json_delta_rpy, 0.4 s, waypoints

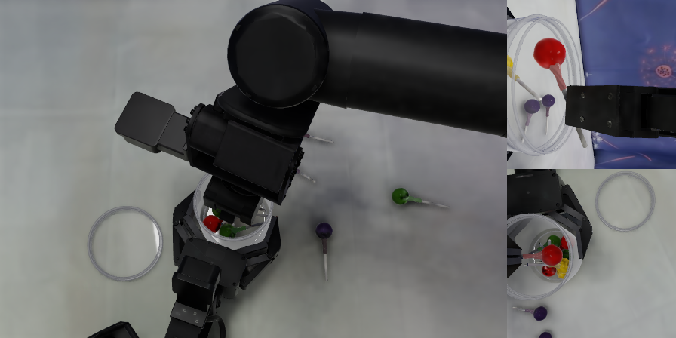R 337 11 136, 1 1 -100, 89 -45 0, 3. L 358 18 51, 91 -37 -18, -37 -93 0, 99. Camera 157 8 862, 29 -1 -96, -5 -100 0

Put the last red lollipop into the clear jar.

{"right": {"position": {"x": 4.1, "y": 1.8, "z": -36.0}, "rotation": {"roll": -5.2, "pitch": 2.3, "yaw": -0.4}, "grip": 0.15}, "left": {"position": {"x": 1.0, "y": 1.0, "z": 0.9}, "rotation": {"roll": -0.1, "pitch": 0.0, "yaw": -0.1}, "grip": 0.75}}
